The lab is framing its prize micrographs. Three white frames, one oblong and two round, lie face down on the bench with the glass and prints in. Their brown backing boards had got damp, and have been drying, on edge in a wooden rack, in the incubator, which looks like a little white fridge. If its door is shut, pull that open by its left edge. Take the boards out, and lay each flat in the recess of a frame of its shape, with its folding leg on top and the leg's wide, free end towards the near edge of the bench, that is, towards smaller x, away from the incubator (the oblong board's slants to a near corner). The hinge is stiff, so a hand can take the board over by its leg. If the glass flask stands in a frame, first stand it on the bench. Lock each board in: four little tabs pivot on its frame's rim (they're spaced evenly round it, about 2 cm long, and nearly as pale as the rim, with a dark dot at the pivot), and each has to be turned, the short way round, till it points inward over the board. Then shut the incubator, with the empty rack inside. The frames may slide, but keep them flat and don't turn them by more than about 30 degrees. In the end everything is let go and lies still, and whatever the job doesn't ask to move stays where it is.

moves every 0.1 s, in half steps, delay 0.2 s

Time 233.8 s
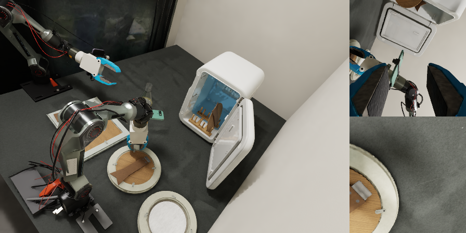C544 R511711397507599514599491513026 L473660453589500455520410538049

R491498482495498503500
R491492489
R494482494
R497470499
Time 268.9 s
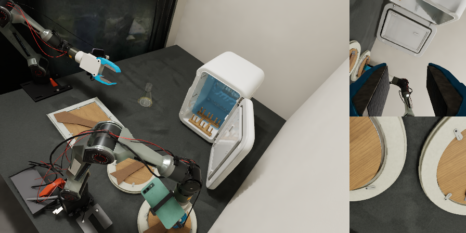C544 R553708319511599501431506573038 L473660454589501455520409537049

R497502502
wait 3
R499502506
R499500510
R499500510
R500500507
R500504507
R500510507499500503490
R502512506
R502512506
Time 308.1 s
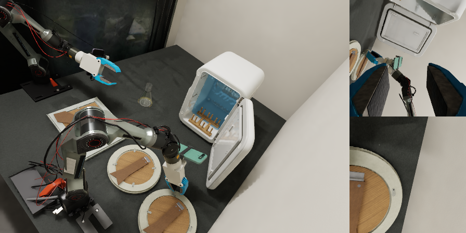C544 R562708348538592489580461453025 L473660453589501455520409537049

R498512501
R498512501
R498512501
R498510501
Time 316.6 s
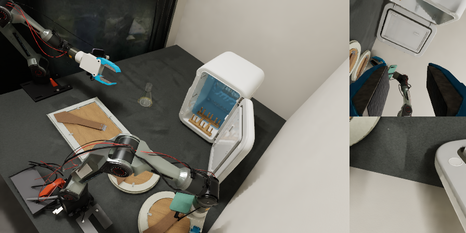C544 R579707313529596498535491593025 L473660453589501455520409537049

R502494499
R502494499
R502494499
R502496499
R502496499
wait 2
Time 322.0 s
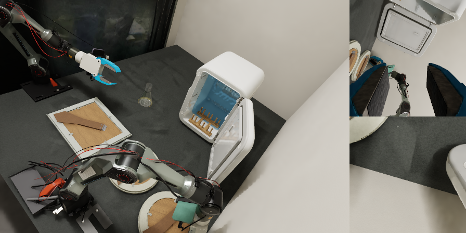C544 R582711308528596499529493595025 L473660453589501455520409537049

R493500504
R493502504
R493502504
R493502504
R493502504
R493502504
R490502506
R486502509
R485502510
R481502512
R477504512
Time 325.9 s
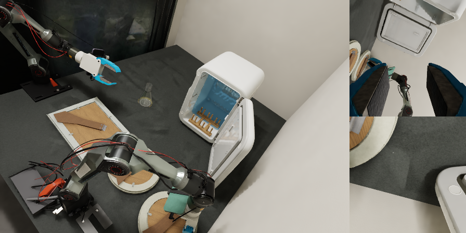C544 R571708314523597499529494595025 L473660453589501455520409537049

R519402526498502475500
R519428514499502479500
R519446504498500482500
R522458498498500485500
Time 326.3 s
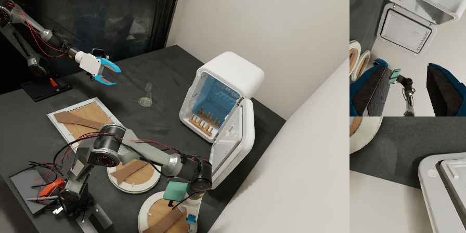C544 R571697319530595499529492595025 L473660453589501455520409537049

R524460497498500485500
R527458495498500485500
R527458495498502485500
R526464496499502487500
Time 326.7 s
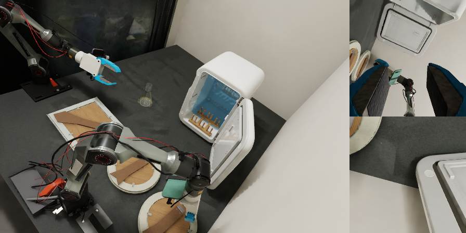C544 R570696320530595499529492596025 L473660453589501455520409537049

R524472497500500488500
R518482498500500493500
R511492498
R503498498
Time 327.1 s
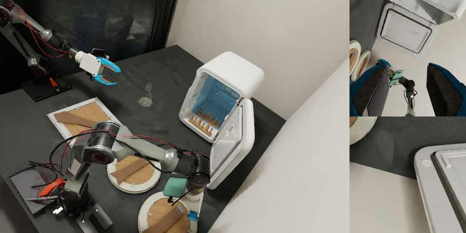C544 R573692320535594498529491595025 L473660453589501455520409537049

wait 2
R501516487499500503500
R504530476500502507500
R506550461500504512500
R506568449501504516500
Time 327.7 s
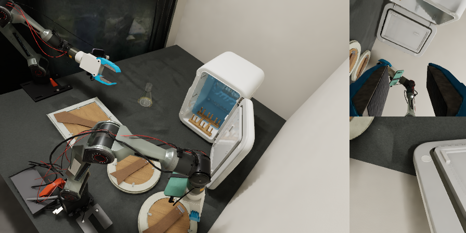C544 R574692319536593498529491595025 L473660453589501455520409537049

R504572450501504516500
R503570456502502515500
R501560471502502511500
R500552481500500507500
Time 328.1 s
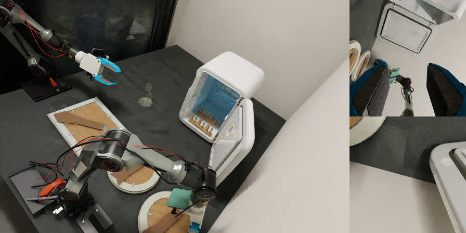C544 R575700312530595498532492594025 L473660453589501455520409537049

R498542494
R495538496
R490536499
R490534499
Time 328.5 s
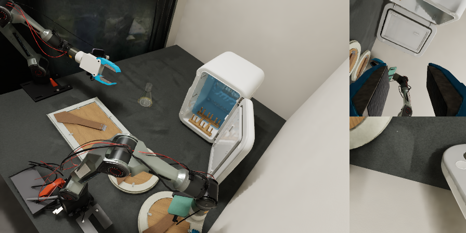C544 R577706309528596497533493594025 L473660453589501455520409537049

R488532500
R488530500
R487526499
R488522500
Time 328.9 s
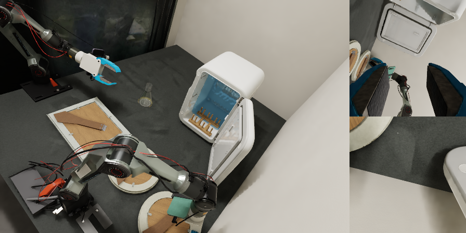C544 R577708309528596497533493594025 L473660453589501455520409537049

R488520500
R488520500
R489520502
R492518505
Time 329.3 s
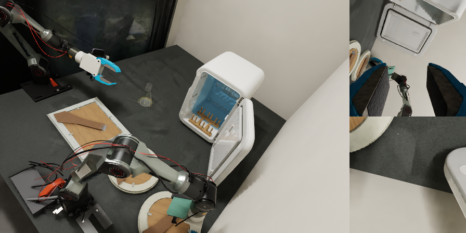C544 R577709309528596497533493594025 L473660453589501455520409537049

R495510508
R499504510
R500504512
R501504513
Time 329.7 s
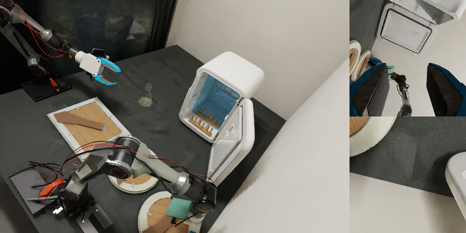C544 R576711309527596498533493594025 L473660453589501455520409537049

R501506516
R502504518
R502504515
R502504511
R500504507
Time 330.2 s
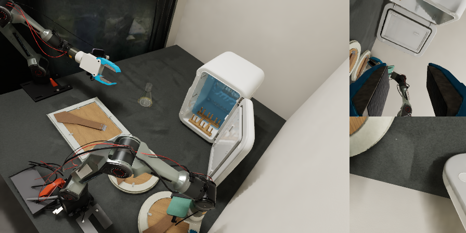C544 R576711311527596497532494594025 L473660453589501455520409537049

R500504507
R500502504
R498500501
R498496501
R498492501
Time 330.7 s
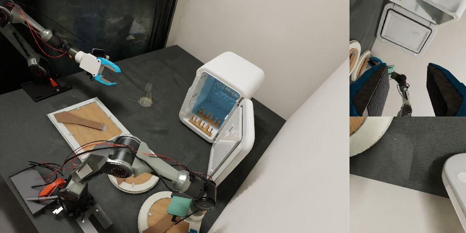C544 R576711311527596497533494594025 L473660453589501455520409537049

R499482503
R500470504502500499500
R506452510501500494500
R510438512500500493500
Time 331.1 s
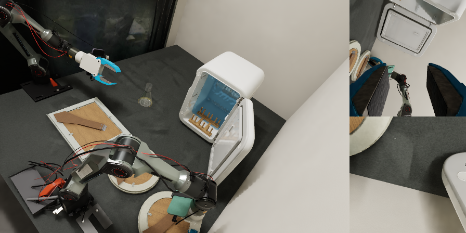C544 R577710311526596497533494594025 L473660453589501455520409537049

R513426518500500488500
R517422520500502486500
R511442514500502488500
R504462507500502493500
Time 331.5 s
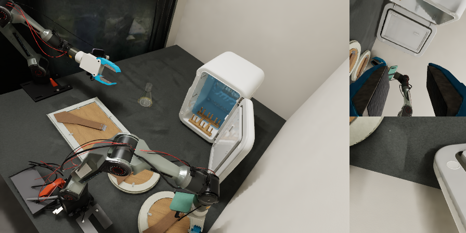C544 R579704313529596497532493595025 L473660453589501455520409537049

R499476503
R498480501
R498480501
R498480501
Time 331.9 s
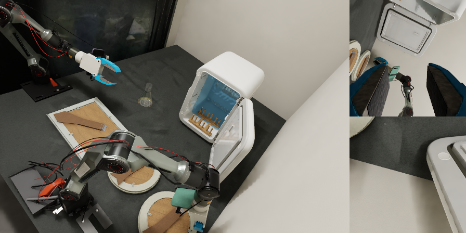C544 R580700314532595497532492594025 L473660453589501455520409537049

R498484501
R498490501
R500496500
hold
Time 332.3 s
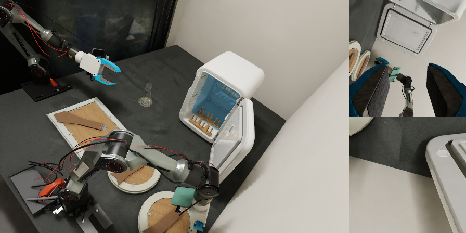C544 R580698314533594497532492594025 L473660453589501455520409537049

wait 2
R494512490500500504500
R487526480500500507500
R481542474500500512500
R477556467501500513500
R478552476501498513500
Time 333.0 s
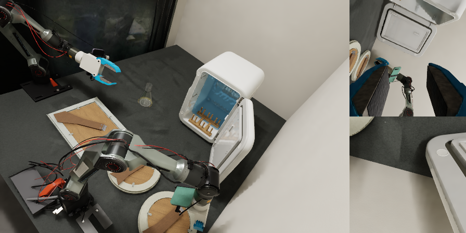C544 R579698314532595497533492594025 L473660453589501455520409537049

R482552483502498511500
R486550490500498507500
R490548492
R496544493
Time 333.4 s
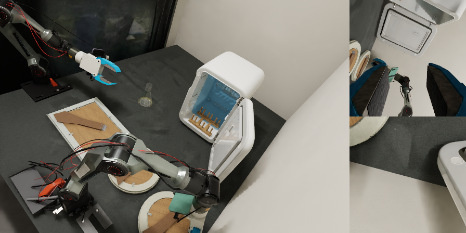C544 R577703310528596497533493594025 L473660453589501455520409537049

R498538494
R498534494
R497532492
R498532494
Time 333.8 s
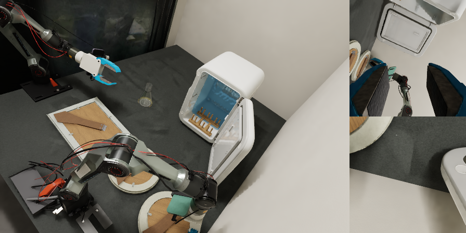C544 R576707310527596498533493594025 L473660453589501455520409537049

R497528492
R497524492
R496522493
R496522493
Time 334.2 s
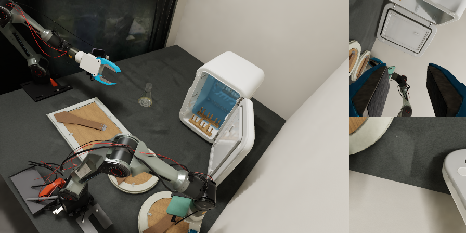C544 R576709310527596498533493594025 L473660453589501455520409537049

R498522497
R500520500
R499516503
R502512506
R503512508
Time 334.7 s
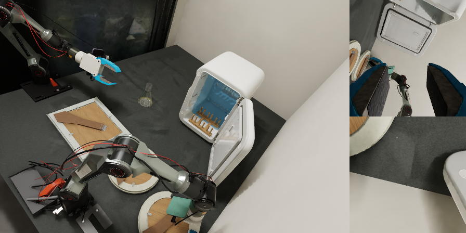C544 R576710310527596498533493594025 L473660453589501455520409537049

R504510510
R503510512
R505510511
R504508507
R503508505
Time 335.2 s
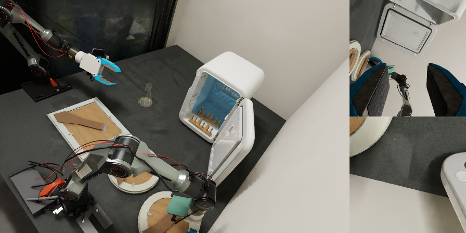C544 R576710311527596498533493594025 L473660453589501455520409537049

R502508503
R502508503
R504508502
R503506501
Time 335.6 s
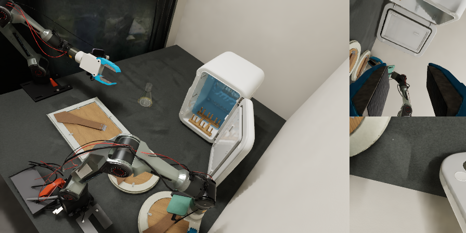C544 R576711312526596498533493594025 L473660453589501455520409537049

R502504499
R502504499
R503504501
R502504499
R502504499
R502504499
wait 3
R501500497
R498498494
R498494494
R498492494
R499480498504502500500
R499468503
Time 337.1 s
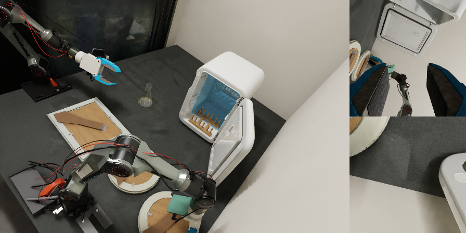C544 R577711312526596498533493594025 L473660453589501455520409537049

R504448510515506493495
R503432519521510489495
R507420529531516482495
R512408535535518478500
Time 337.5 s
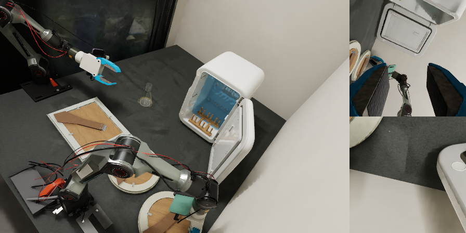C544 R579708313529596500535489593022 L473660453589501455520409537049

R518402540539518475495
R520404542541516474500
R521404544542516476500
R521404544542516473500
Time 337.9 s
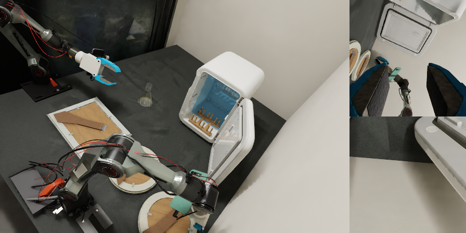C544 R583698317540591514542469585016 L473660453589501455520409537049

R523402544542516473495
R523400544542514473495
R524398546543512475500
R524396546543512475500
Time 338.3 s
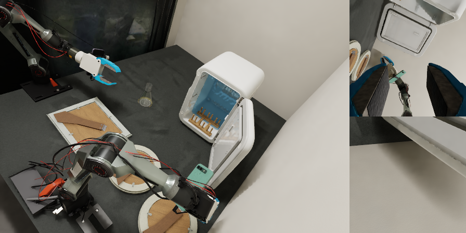C544 R588687323553580528546445570012 L473660453589501455520409537049

R525396548543512475500
R525394548545512474500
R525394548545510474500
R526392545545510474500
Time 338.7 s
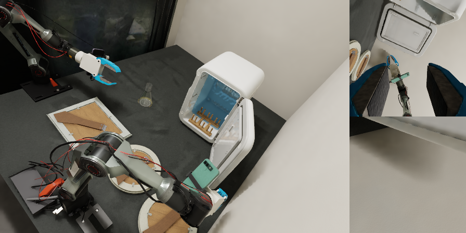C544 R593675329564566540544426551011 L473660453589501455520409537049

R532406546537508476490
R534422547530506481490
R544452550519502485500
R550480561512498490500
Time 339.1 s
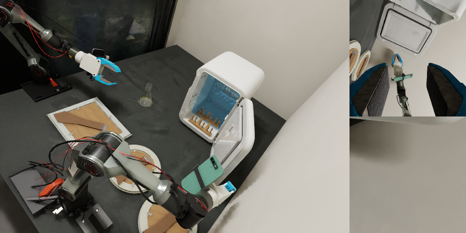C544 R600664335574549546540413529000 L473660453589501455520409537049

R557502563506496491500
R556502559503496493500
R541490543502496492500
R533484538502496492500
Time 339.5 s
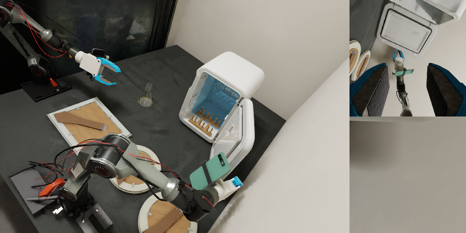C544 R609666342576544547538410522000 L473660453589501455520409537049

R530480536503496493500
R529480534502496492500
R524480534503494493500
R514476526503494493500
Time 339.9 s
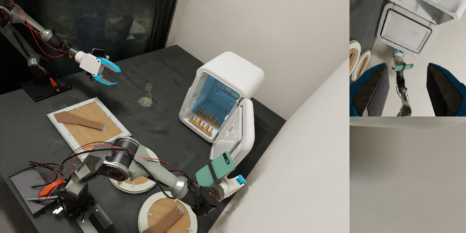C544 R616670347577544547538410523000 L473660453589501455520409537049

R511472524503496493500
R509472522503496493500
R509472522504496495500
R509472525504496495500
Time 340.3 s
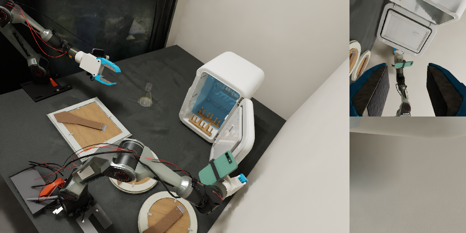C544 R619672349577544547537410524000 L473660453589501455520409537049

R508472523504496495500
R508472523504496495500
R503472519503496493500
R501470516503496493500
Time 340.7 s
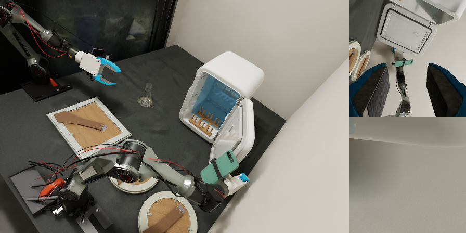C544 R622673351577544547537410524000 L473660453589501455520409537049

R497466514504496495500
R494466513504494495500
R494466513504494495500
R492466514503494493500
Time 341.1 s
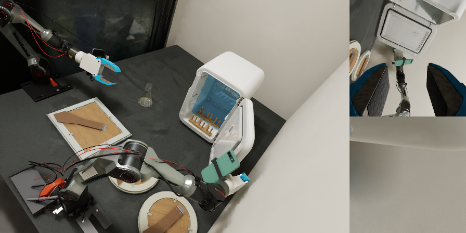C544 R622674351577544547537410523000 L473660453589501455520409537049

R492470514504494495500
R493476511502496496500
R495478508
R498484504
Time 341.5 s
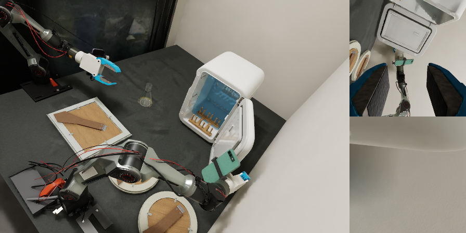C544 R622672353576543548537410522000 L473660453589501455520409537049

R498490501
hold
hold
hold
